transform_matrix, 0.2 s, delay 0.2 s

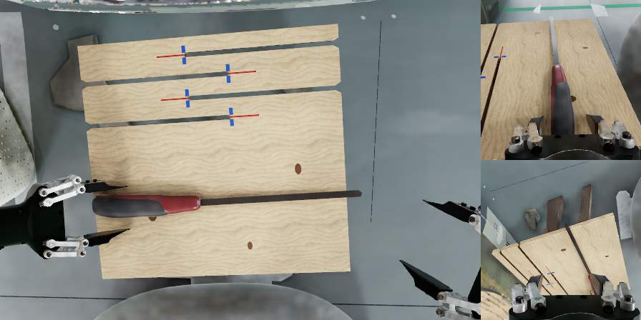R 372 -261 381, 21 58 -79, -94 35 0, 65. L 369 101 222, -1 -75 -66, -100 2 0, 57. Camera 529 -159 954, -13 13 -98, -4 -99 -12
right matrix: -0.272 -0.938 0.214 0.372 -0.739 0.346 0.578 -0.261 -0.616 -0.001 -0.788 0.381; gripper: 0.065
left matrix: -0.016 -1.000 -0.012 0.369 -0.660 0.020 -0.751 0.101 0.751 -0.004 -0.660 0.222; gripper: 0.057

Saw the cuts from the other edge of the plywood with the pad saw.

right matrix: -0.271 -0.938 0.214 0.372 -0.739 0.346 0.578 -0.261 -0.617 -0.001 -0.787 0.381; gripper: 0.064
left matrix: -0.015 -1.000 -0.010 0.370 -0.660 0.017 -0.751 0.120 0.751 -0.005 -0.660 0.280; gripper: 0.058
